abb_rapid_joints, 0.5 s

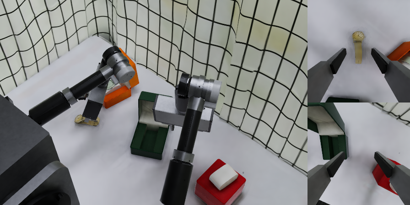R joints 131 -100 -107 -84 6 111 -3, 509 -99 146, 24 11 -96, 43 -90 0, 56. L joints 54 109 105 68 -160 122 -138, 417 210 63, -18 29 -94, 84 54 0, 48. Camera -55 -454 1092, 48 40 -78, 64 -77 0
T_ROB_R: MoveAbsJ [130.9,-99.6,-107.0,-84.1,6.0,110.6,-2.6], vmax, fine, tool0;
T_ROB_R: g_MoveTo 56.4;
T_ROB_L: MoveAbsJ [54.4,109.4,105.0,67.6,-159.6,122.2,-138.0], vmax, fine, tool0;
T_ROB_L: g_MoveTo 47.5;

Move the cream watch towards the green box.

T_ROB_R: g_MoveTo 56.0;
T_ROB_L: MoveAbsJ [55.6,111.4,100.7,65.4,-154.7,118.4,-135.8], vmax, fine, tool0;
T_ROB_L: g_MoveTo 45.3;
